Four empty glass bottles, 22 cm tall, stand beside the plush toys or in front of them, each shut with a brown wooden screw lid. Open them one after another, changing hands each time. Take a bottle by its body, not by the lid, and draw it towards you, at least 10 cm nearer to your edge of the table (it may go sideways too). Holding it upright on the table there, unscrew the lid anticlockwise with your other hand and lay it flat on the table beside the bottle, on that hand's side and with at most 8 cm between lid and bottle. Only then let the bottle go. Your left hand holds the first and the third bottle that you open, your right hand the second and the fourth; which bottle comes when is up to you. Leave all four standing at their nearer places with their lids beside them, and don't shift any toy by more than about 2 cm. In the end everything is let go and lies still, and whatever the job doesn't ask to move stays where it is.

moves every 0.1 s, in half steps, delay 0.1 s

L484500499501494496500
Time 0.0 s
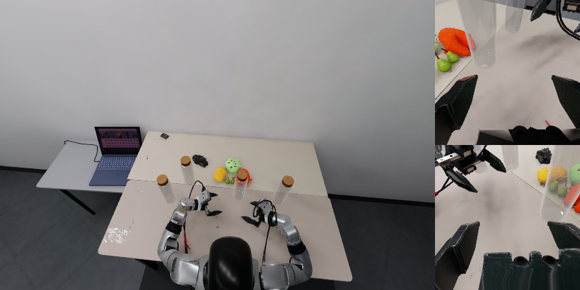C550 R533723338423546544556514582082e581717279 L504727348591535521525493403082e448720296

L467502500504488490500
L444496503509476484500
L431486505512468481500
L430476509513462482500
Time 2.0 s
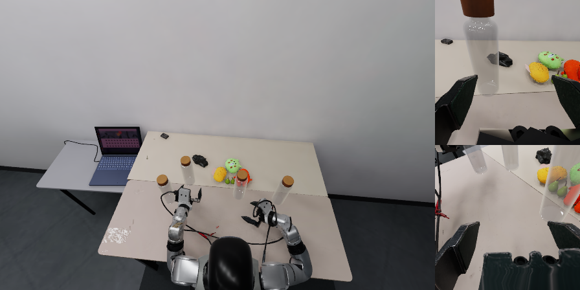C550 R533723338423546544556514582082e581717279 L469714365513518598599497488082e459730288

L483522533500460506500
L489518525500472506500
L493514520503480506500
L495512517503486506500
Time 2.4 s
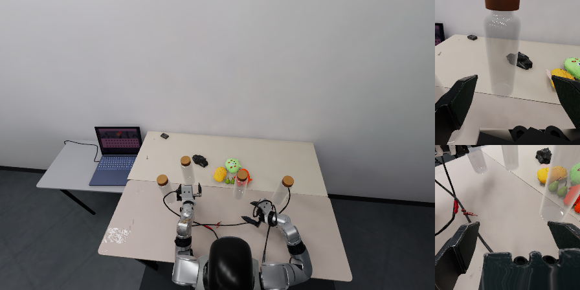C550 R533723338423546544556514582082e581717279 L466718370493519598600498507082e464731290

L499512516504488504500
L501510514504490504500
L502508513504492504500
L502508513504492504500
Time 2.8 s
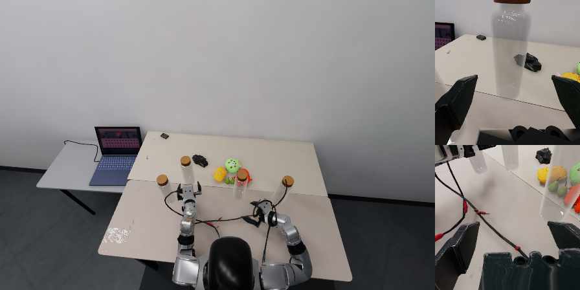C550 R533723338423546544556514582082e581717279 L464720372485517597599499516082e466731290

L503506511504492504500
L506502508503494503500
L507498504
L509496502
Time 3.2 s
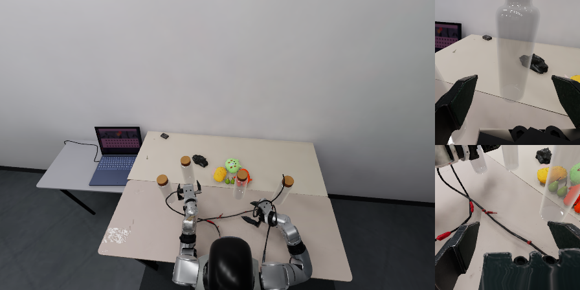C550 R533723338423546544556514582082e581717279 L463722374479516596598500521082e468731290

L510496501
L510496501
L510496501
L510496501
L510496501
L510496501
L510496501
L510496501
L510496501
L510496501
L509496502
L506496500
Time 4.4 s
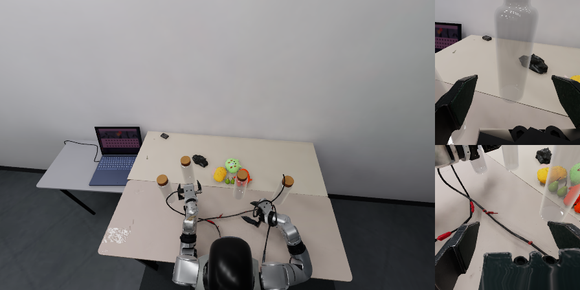C550 R533723338423546544556514582082e581717279 L464722374479516597598500521082e468731291

L503498500
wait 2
L498510514
L496520529501498501500
L490530550500494500500
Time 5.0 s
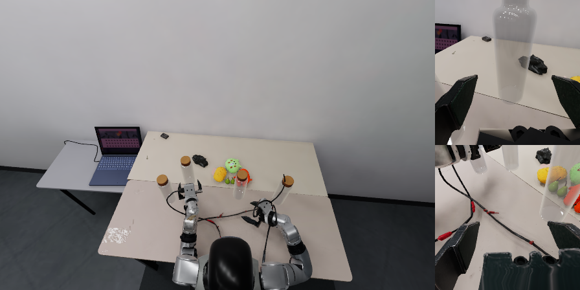C550 R533723338423546544556514582082e581717279 L464722375479515597598500521082e468731292

L487532556500494500500
L487534553500494500500
L489526530
L490518526
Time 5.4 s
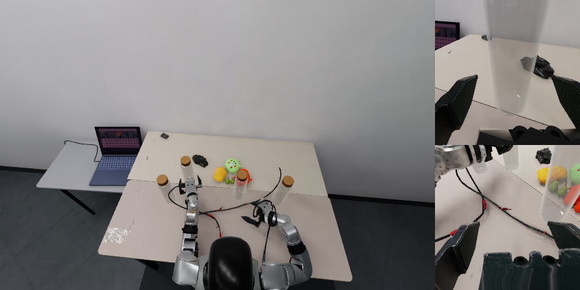C550 R533723338423546544556514582082e581717279 L462727384476515596597500524082e469728297

L491512527500498500500
L490510529
L490510523
L491508519501498501500
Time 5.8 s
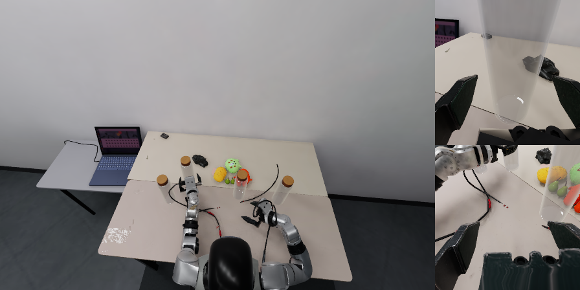C550 R533723338423546544556514582082e581717279 L461730389475516596597500525082e470726301

L494506516
L492504515
L494502516501498501500
L494500516
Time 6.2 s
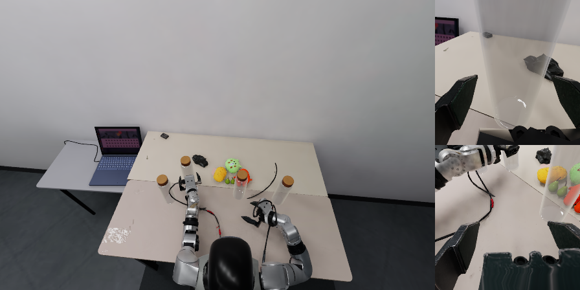C550 R533723338423546544556514582082e581717279 L461732391474515595597500526082e470725303

L495498512
L495498506
L496494502
L497492503
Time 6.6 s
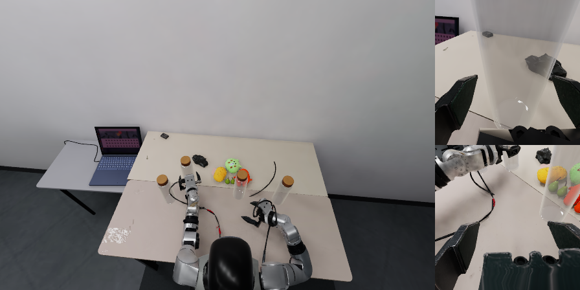C550 R533723338423546544556514582082e581717279 L460733393474516595596501527082e470723304

L497490503
L497492503
L497492503
L499492501
L499492501
L497492503
L497492503
L497492503
L499492501
L499492501501500501460
L499492501501500501460
L499492501503500500460
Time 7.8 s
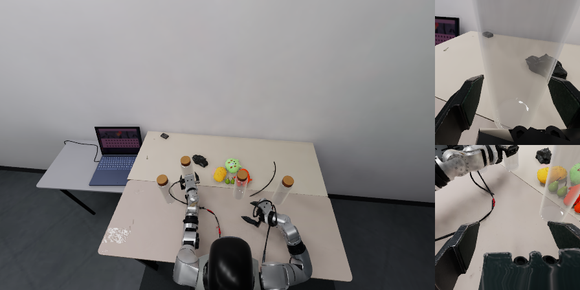C550 R533723338423546544556514582082e581717279 L460733393474516595596501527065e470723304

L499492501503500500460
L499492501501500501460
L499494501501498501460
L499492501
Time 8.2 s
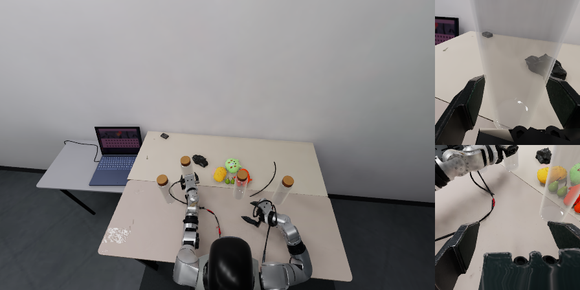C550 R533723338423546544556514582082e581717279 L460733393474516595596501526062e470723304

L499494501
R497488494503504506500 L504484498501502499490
R491474489508506510500 L508476497501506499490
R475452480514506515500 L516470488501512499490
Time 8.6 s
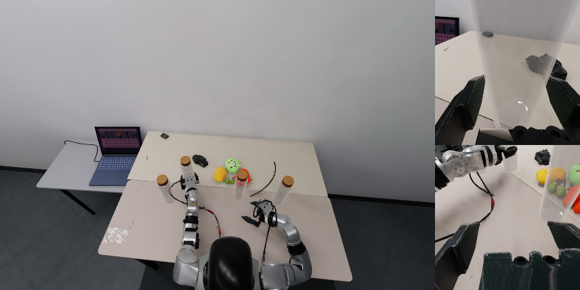C550 R533722338423544546557514581082e581718279 L460733392474517595596501527062e470724304

R462438476516504518500 L525464485504516498490
R468454482511502512500 L521464489506514500490
R461458486509498508500 L522468490507516498490
R450458490506496505500 L522478488507516498490
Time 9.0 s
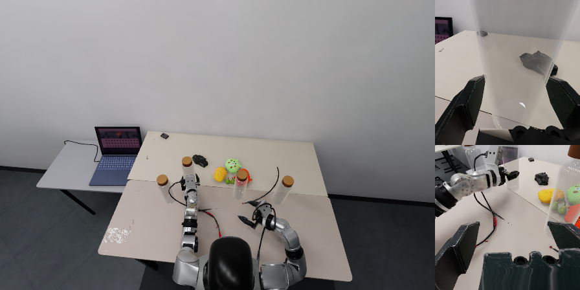C550 R528712335421532552558512580082e577722281 L462731390480518596598502520062e469726301

R436452488507494507500 L525482482507518498490
R433462491e471486568 L523478483507520498490
R429468495501498499500e476474565 L522476482507520498490
R425472497 L519478482507518498490
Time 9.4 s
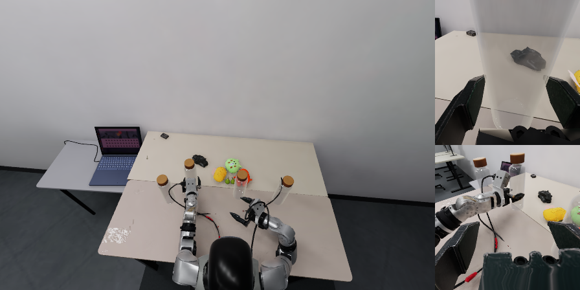C550 R517702336420526555558507581082e571721293 L466731386491519598600502508062e467728297

R445484496 L515480489507512498490
R445492501494500497500 L511480488506512497490
R438486512497506497500 L509480484506514497490
R421476513498508496500 L509482478506516497490
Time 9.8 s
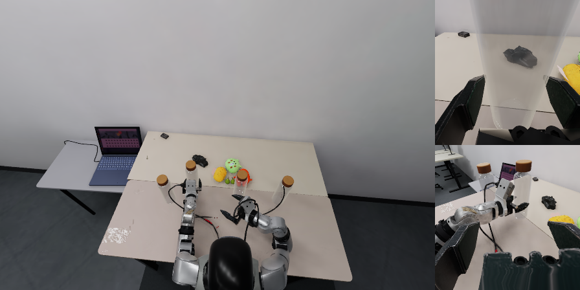C550 R506696337421525556559506580082e567716302 L467731383499519598600502501062e465729295

R447492508496506496500 L509480487507512495490
R447500514494512495500e465470533 L508480483508512497490
R440498524495522493500e449468535 L506482476506514497490
R426488528497526494500 L504482469506516497490
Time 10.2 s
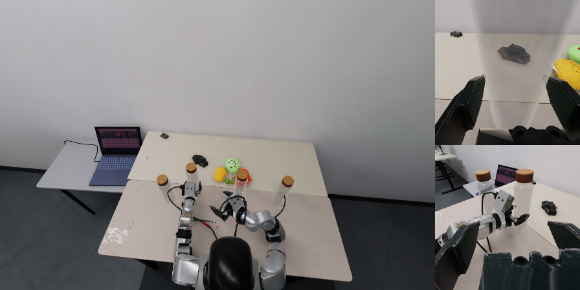C550 R496693340426527562565505576082e557710310 L468731379506519598600502493062e462730291

R428498535495534493500 L508480464507520495490
R436502547497544492500 L505480459508520497490
R457504536498532493500 L503478470508514497490
R467508537498536493500 L506476470508514497490
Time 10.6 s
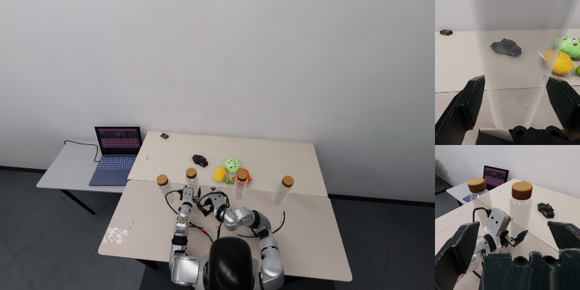C550 R484692344438530572577505564082e544705315 L469731373516520597599502484062e458730285

R465506541501542493500 L505476464507516495490
R454506542500546494500 L502486456506518497490
R466512550501552493500 L505488456507518495490
R476518551500552494500 L505492462508516497490
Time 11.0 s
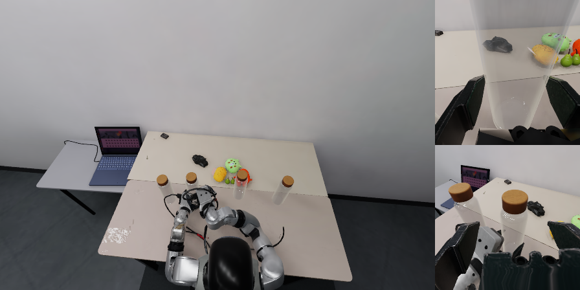C550 R476694350457534584589503545082e532701314 L470732366525520595597501474062e456730280

R481518545501546496500 L505492467510514495490
R489514536503536497500 L502492477508510497490
R494512530506524497500 L501494487506504497490
R494510524506516497500 L497496494
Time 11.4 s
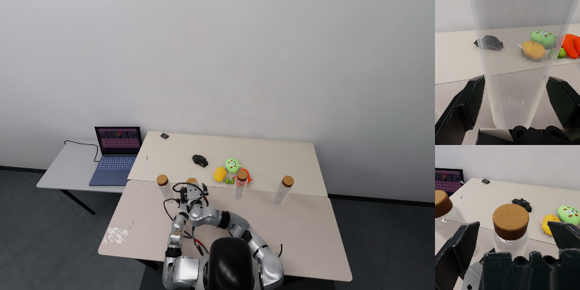C550 R472698357480536591598502521082e522698311 L471733361532517593594501467062e454730274

R495506520506512497500 L497496497
R494504516504510498500 L497498497
R494502513504508498500e481498485 L496500499
R495502512504508498500e481498485 L496502499
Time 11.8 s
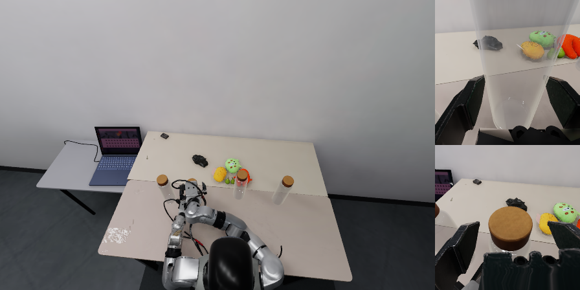C550 R472700361487536592599501513082e519696309 L471733360533516593594501467062e454730274

R496502513504508498500 L496502499
R498502514506508497500 L497504497
R496494507507504498500 L497502497
R496492502507500498500 L496502496
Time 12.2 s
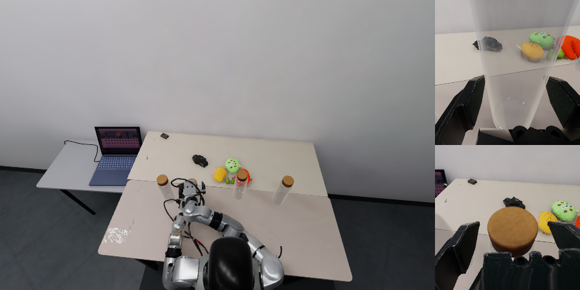C550 R472702363492537593600500509082e516696307 L471733361533515593594500466062e454730274

R496488499506498500500 L496502496
R496488499 L494502497
R496490499 L494502497
R496490499 L494502497
R497490497 L496502496
R497490497506500497500 L494502497
R497490497 L494502497
R497490500 L494502497
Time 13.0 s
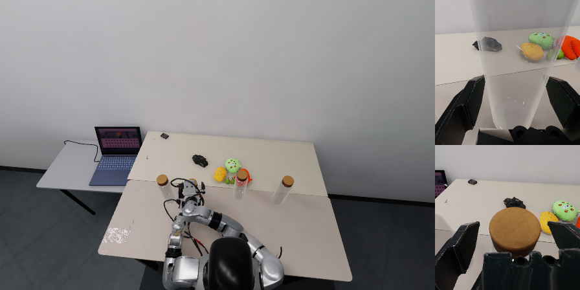C550 R471702363492537593600501508082e516696307 L472733360533515593594501466062e454730274

R494488497506498500500 L494502497
R494488497506498500500 L494502497
R493488496506498500500 L494502497
R494488495506498500500 L496502499
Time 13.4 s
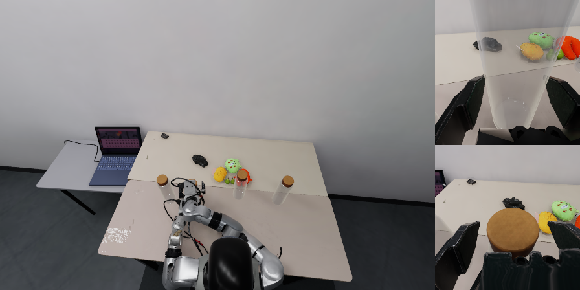C550 R472702363492537593600501508082e516695307 L471733360533515593594501466062e454730274

R496488496507498498500
R493488496506498497500
R494490497506498497500
R497492497
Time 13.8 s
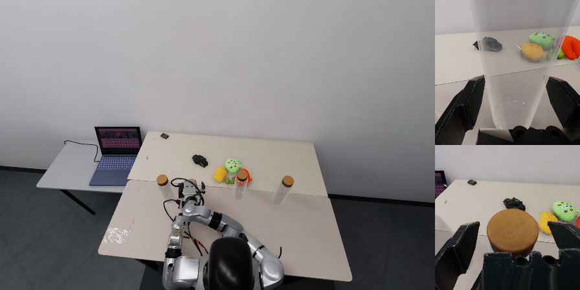C550 R471702363492536593600501508082e516695307 L471733360533515593594501466062e454730273

R496490496504498498500
R494490497504498498500
R496490499506498497500
R496492499506498497500
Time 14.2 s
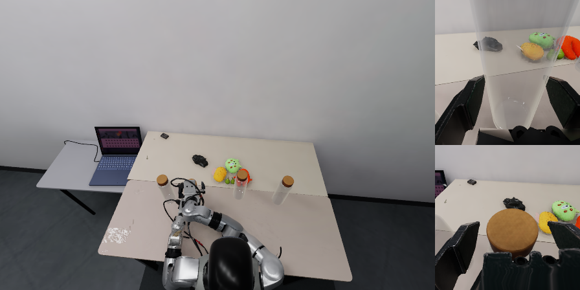C550 R471702363492537593600501508082e515695307 L471733360533515593594501466062e454730273

R496490496507498498500
R496490496507498498500
R496490496507498498500
R496488499507498498500
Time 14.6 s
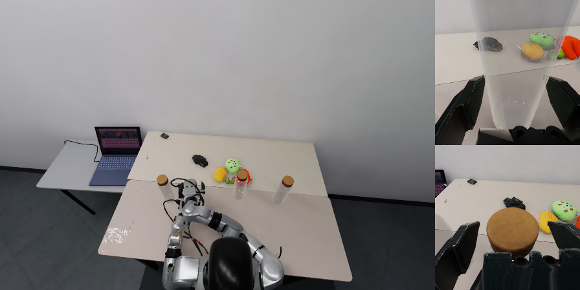C550 R471702363492537593600501508082e515695307 L471733360533515593594501467062e454730273

R496490499
R496490499
R493490499504500498460
R489490498504498498460
R490490499504498498460
